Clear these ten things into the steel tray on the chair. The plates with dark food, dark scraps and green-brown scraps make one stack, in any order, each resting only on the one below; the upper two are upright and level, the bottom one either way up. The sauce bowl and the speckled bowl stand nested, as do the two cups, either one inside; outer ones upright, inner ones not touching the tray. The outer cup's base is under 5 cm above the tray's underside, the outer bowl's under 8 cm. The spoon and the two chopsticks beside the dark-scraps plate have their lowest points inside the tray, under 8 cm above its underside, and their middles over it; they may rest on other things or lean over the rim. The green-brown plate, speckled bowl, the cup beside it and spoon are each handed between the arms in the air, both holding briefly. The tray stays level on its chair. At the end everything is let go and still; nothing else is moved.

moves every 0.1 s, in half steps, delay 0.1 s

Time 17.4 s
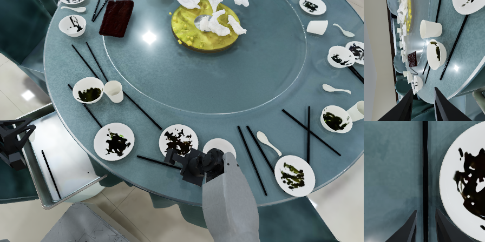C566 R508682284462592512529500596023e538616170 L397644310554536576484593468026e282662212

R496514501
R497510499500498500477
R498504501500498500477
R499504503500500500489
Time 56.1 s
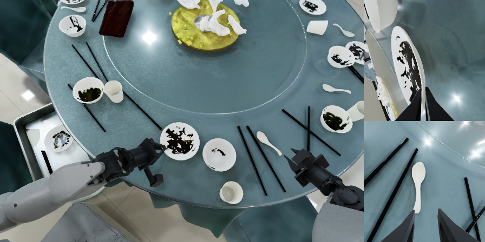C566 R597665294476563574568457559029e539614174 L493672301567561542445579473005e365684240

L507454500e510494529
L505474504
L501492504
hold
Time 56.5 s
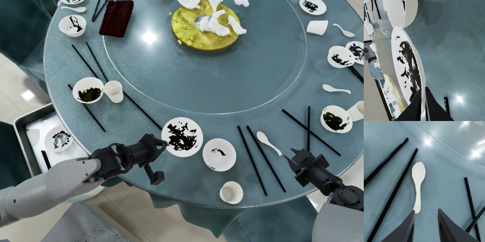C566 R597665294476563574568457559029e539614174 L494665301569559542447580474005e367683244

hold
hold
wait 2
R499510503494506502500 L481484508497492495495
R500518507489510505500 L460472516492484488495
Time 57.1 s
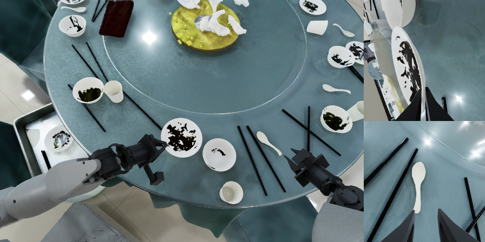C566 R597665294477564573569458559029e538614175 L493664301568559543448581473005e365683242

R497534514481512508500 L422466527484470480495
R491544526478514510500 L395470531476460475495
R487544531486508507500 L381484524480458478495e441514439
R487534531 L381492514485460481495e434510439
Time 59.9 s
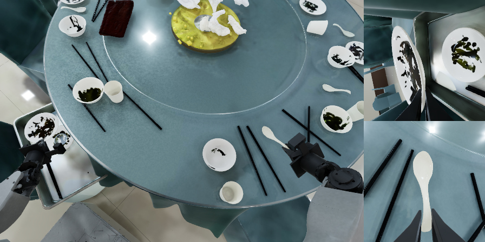C566 R595665300479572567576469557012e538612180 L361723321474556579521583448005e334675178

L499618513491496504495
L505608507
L504584502e510510522
L503566498e499508520
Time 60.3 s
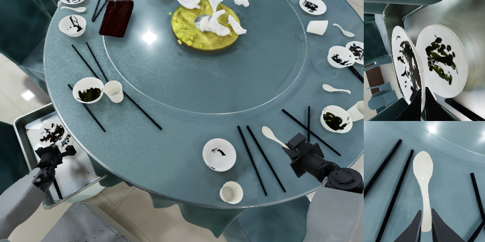C566 R595665300479572567576469557012e538612180 L361744322472559576521581445005e340678184

L498542501
L497526507
L502512506
L499504503
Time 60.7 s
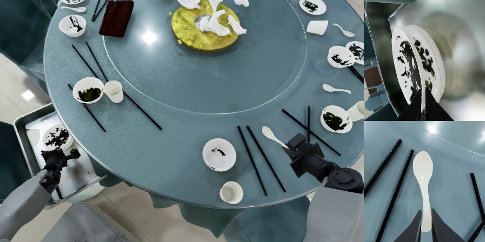C566 R595665300479572567576469557012e538612180 L361751322472559575521581445005e340679186

hold
hold
R476492507500492500490 L498494504500500500514
R455484512501486502490 L497490507500500500514
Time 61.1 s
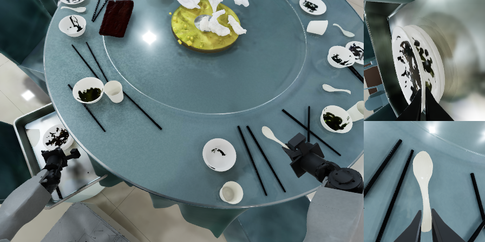C566 R594665300478572566576470558012e538612180 L361751322472559576521581445006e340679186

R411480522504472502490 L499492506498500501512
R381480531506462501490
R362486532507458503490 L497502499490498492500
R358490530507458503490 L499504498484494484500e484502511
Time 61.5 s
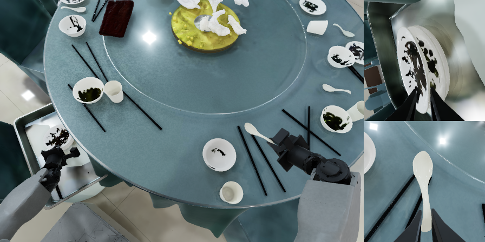C566 R574660305462569562561468573012e538612179 L361750322473562574522579443017e340679187

R355498522507460503490 L497500499479490480500
R355500519508462502490e488532501 L494498499476488480500
R352500514509462503490e487536502 L498492497476488480500
R351508513509464503490 L501488494476488480500
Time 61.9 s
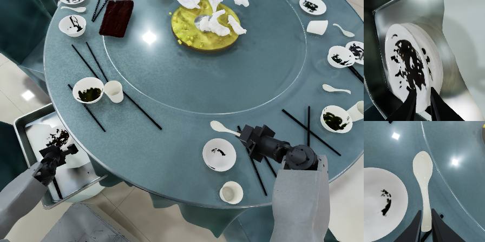C566 R547657309446565554540463584012e537615178 L361750321477577560539564433017e338680189

R348514508507464503490 L505478487487492487500
R344506510509464503490 L504466485e508494480
R350500511513464501490 L508444473e504488463
R351498510513466501490 L514430457
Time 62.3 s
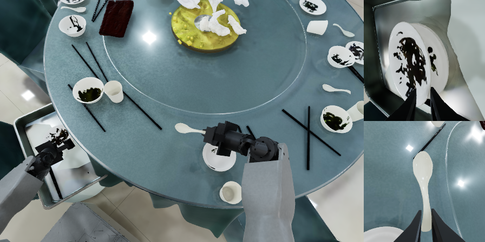C566 R518659310434561543519458589012e535620180 L362741320479580556544559433017e337679188

R351498505513470498490e479538519 L523412460500508490500
R347500503515470497490e476542519 L535402466504516485500
R344508498516472499490 L547392473509526474507e473474450
R344510496516474499490 L557388478512534468507e468472454
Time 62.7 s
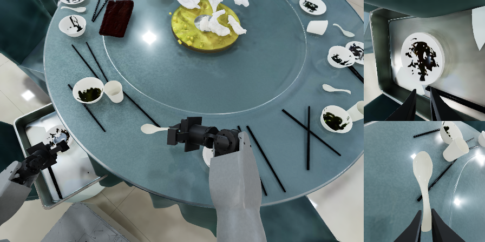C566 R490658311427559536501449586012e532626183 L370721314493579561543558430020e333676181

R347504493519476496490 L570386474513538462509
R350500494521478495490 L571388473514538461506
R351498491522480492490 L570388474514538464510e427480497
R348498491523482491490e465546524 L566386476512538465507e418486518
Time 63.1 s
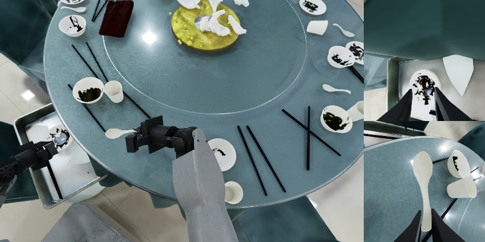C566 R461659310425557534486437576012e528632187 L385698310531568566541553426031e325672176

R363498488522484492490e464546522 L569380477510538472515e427498538
R374504487519486496490 L571378476504532478512
R414504488513492498490 L561384468501524484514
R448500495509496499490 L558384458500520486509
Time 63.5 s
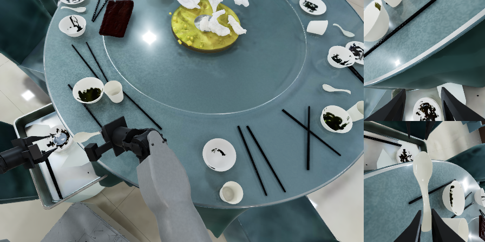C566 R437659308425556534476428566012e523638190 L398674306555558560533551420048e316671181

R466498499506498498490 L545410457501516487505e489506522
R467500498506498498490 L536436463504514488500e490500510
R480498499 L532476483503510493500
R486498497 L533502499499506496500
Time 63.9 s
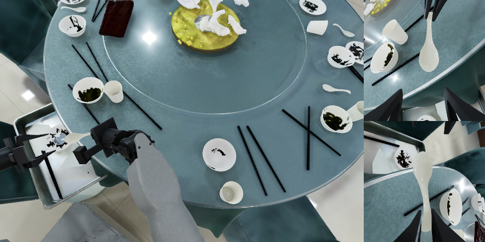C566 R434659308425556536475426563012e522639191 L406659299565552556530550419052e316673186

R493500500 L527512508
R496500501 L520512511
R496500501 L509510503
L503506498
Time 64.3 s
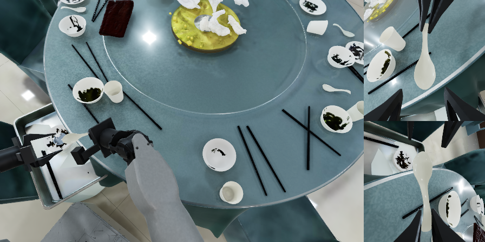C566 R433659308425556536475426563012e521640191 L410660301566551555530550418052e318675188

L501506497
L501506497
L501506497
L502506496
L501506497
L501504497
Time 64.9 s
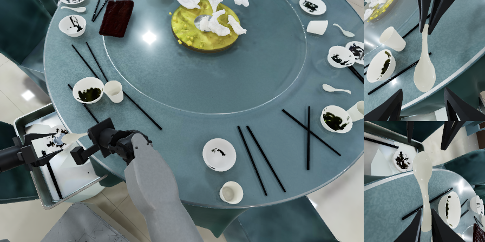C566 R433659308425556536475426562012e521640192 L410660301566551555530550418052e318675188

hold
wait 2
L509500503500502500500
L520498508
L529506517500502500500
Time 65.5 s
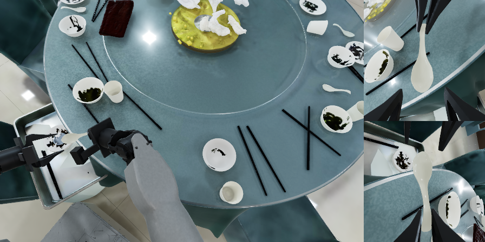C566 R433659308425556536475426562012e521640192 L411661300567552553528549417052e319676189

L532510529
L525516526
L522512521
L511504512503500501460
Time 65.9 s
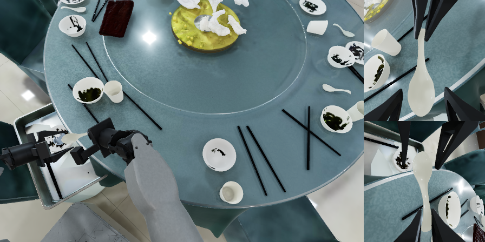C566 R433659308425556536475426562012e521640192 L417664305567552553528549417052e322678194

L503498505502500499460
L499498503502500499461
L499498503502500499467
L501498502502500499467
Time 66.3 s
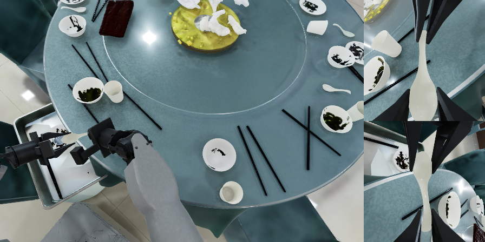C566 R433659308425556536475426562012e521640192 L417664305567551553528549417033e323679195

L500498500500500500467
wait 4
R500500500499500498522
R500500500500500500522
R500500500500500500518
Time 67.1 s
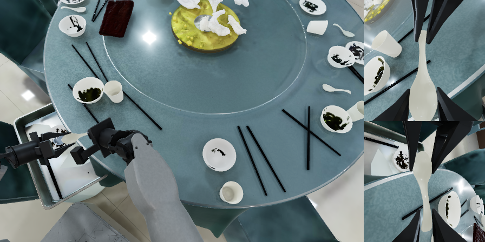C566 R433659308425556536475426563030e521640192 L417664305567551553528549418033e323679195

hold
hold
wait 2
R514490493
R527480486
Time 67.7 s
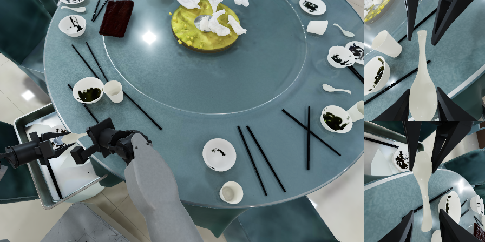C566 R432659308425555536475426563032e522639190 L417664305567551553528549418033e323679194

R552464477 L482498495498496501490
R581454473501504494500 L463498492497492502490
R609476478498524482500 L419512485489480512490
R622504484495542472500 L387528481481470522490
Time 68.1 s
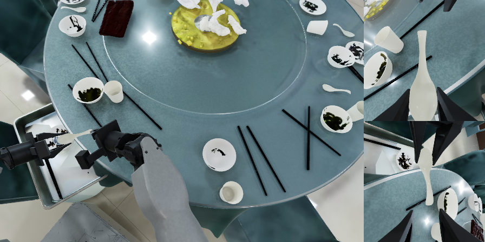C566 R444652304429558539476427564032e527635183 L410665304562555556531547418033e319676191

R628522478491548470500 L371550482482470530490
R629526472490550471500 L375564484484478533490e470466446
R640524467489552474500e520476420 L385588484482482534490e490468439
R644520462487552475500e516478424 L399600484483482529490
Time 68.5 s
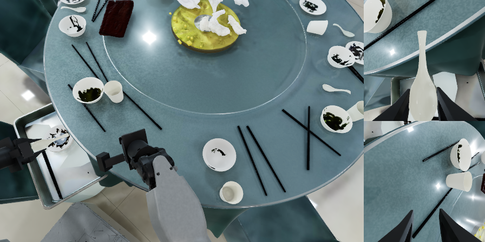C566 R470656300459573555487436576032e533628170 L383676302536573558535547419033e313671181

R648522454487552477500 L438624477484484516490
R643518450485552479500 L463636477488486511490e541478433
R640508442485554481500 L495646475492486503490e559484438
R636498440487556485500 L519646475495488496490
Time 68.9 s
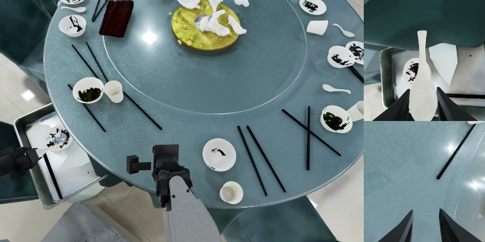C566 R498659291492583556509445583032e536622157 L374702299523580556540545420033e317667171

R626488435488556489500 L535642473494492492490
R618484431487556492500 L533638477494492492490e526502492
R597492443489548495500 L534630482497492492490e505508511
R583500458492540496500e497494475 L533628485498496494490
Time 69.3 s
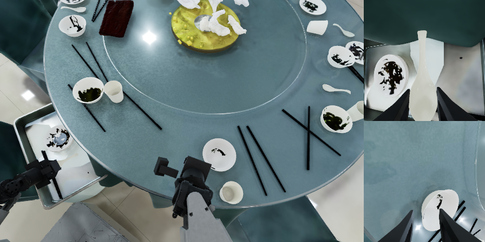C566 R520658278517587547537451578032e537617149 L383729294526580554547539421033e326666166

R557512478495526496500e496510491 L514616495
R536528492496514498500 L506606498e486518536
R514538495494506502500 L509578499e468516542
R504528502 L499562503
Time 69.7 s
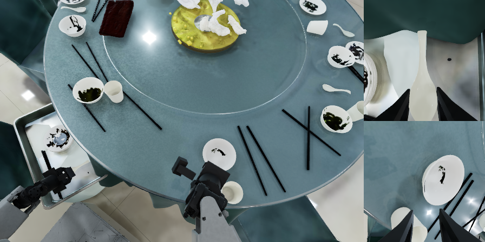C566 R529661276524588541546452575032e537617147 L386751291527580554549537421033e326669170

R503510505 L492542510
L497528507e481508522
L503512505e481504518
L504504502
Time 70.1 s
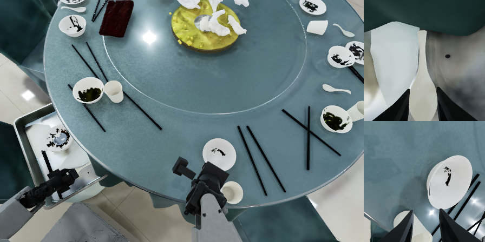C566 R529662276524588541547453575032e536618147 L386757292527580554548537421033e323670175

L493498507
L498498504
hold
hold
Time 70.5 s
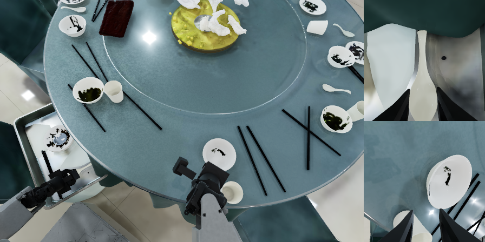C566 R529662276524588541547453575032e536618147 L385757293526580555548539421033e321671176

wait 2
L500500500502500499514
L500500500500500500512
L502500499500500500511
L500502500
L500500500
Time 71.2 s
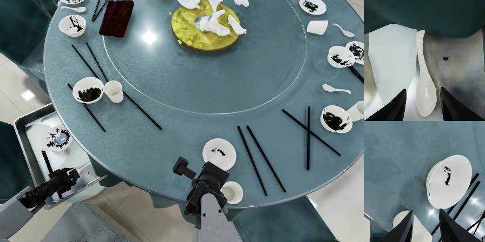C566 R529662276524588541547453575032e536618147 L384757293526579555548539422043e321671176

hold
hold
L497484492
L495466489
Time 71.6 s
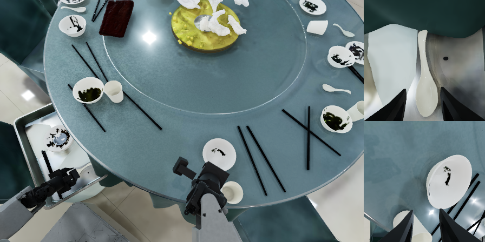C566 R529662276524588541547453575032e536618147 L385756294526579556548539422043e320670175

L491434484
L487418475e446470481
L493390490508502504500e436470491
L502374506515508507500
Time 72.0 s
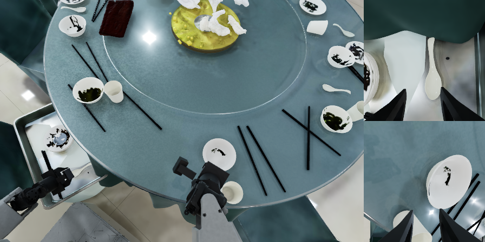C566 R529662276524588541547453575032e536618147 L384740290526579556548540422043e314667173

L513362530523512513500
L524360542529514514500
L534362549535516515500e474510540
L533364555536518517500e481516547
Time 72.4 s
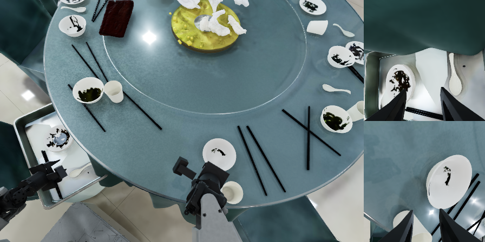C566 R529662276524588541547453575032e536618147 L387712297523569569536560428043e305665178

L537364554533516513495
L542364551532516512495
L542362551528516510494e499532576
L548364549522516507500e519538577
